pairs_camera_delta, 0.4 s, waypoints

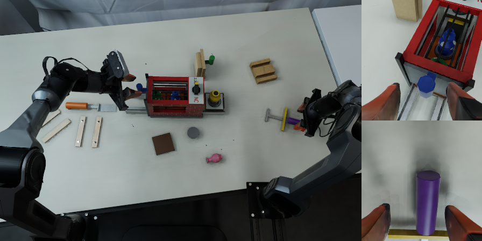R 416 -5 898, -15 28 95, -30 90 -31, 51. L -143 -106 795, 64 -2 77, 38 88 -29, 45. Camera 869, 2 -33 -94

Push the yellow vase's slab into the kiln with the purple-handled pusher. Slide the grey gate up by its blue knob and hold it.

R: position x=-7 y=+9 z=+13 rotation rx=-0.3 ry=-0.8 rz=-1.2 grip=-1 | L: position x=+11 y=+1 z=+16 rotation rx=-0.4 ry=+0.0 rz=+0.3 grip=-1
